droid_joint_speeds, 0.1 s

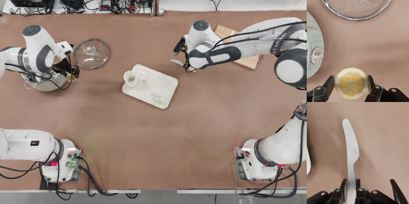R joints 14 30 19 -113 -17 142 -14, 515 -193 55, 0 0 -100, 85 -52 0, 17. L joints -2 -10 -5 -152 -2 142 1, 403 481 144, -1 -1 -100, -11 -99 1, 59. Camera -87 11 1048, 35 1 -94, 0 -100 -1

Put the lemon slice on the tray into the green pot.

[0.27, -0.03, -0.06, -0.03, 0.09, -0.01, 0.73, 1.00, 0.16, 0.10, 0.13, 0.18, 0.09, -0.09, -0.02, 0.78]
